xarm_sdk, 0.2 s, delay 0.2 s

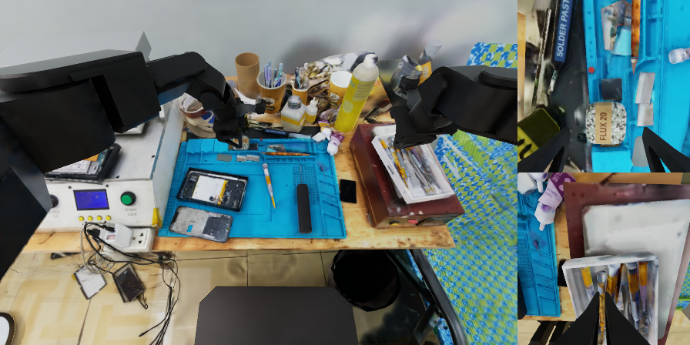R 539 -269 143, 11 1 -99, 4 -100 -1, 5. L 650 101 51, -1 -27 -96, -100 4 0, 68. Base. Camera 221 24 561, 51 4 -86, 1 -100 -4
right.set_servo_cartesian([538.9, -269.1, 143.3, -179.5, -6.1, 2.3])
right.set_gripper_position(45)
left.set_servo_cartesian([650.3, 101.5, 50.6, -179.8, -15.8, -92.4])
left.set_gripper_position(582)
base.move(0.0, 0.0, 0.0)

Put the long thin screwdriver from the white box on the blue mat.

right.set_servo_cartesian([537.6, -269.5, 141.3, -179.6, -5.8, 2.3])
right.set_gripper_position(51)
left.set_servo_cartesian([649.6, 102.3, 49.5, -179.9, -15.6, -92.5])
left.set_gripper_position(578)
